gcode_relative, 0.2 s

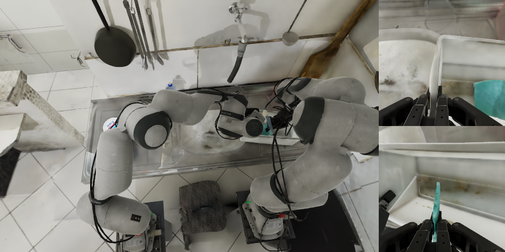R 361 -419 110, -11 42 -90, -16 -90 -40, 7. L 397 -282 99, 45 -13 -88, -15 -99 7, 14. Camera -104 36 1135, 47 -3 -88, -11 -99 -2

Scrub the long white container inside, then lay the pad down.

T1 G91 G1 X-4.4 Y-16.6 Z2.5 A-3.7 B0.9 C0.1 S0.5
T2 G91 G1 X0.0 Y0.0 Z0.0 A0.0 B0.0 C0.0 S0.0
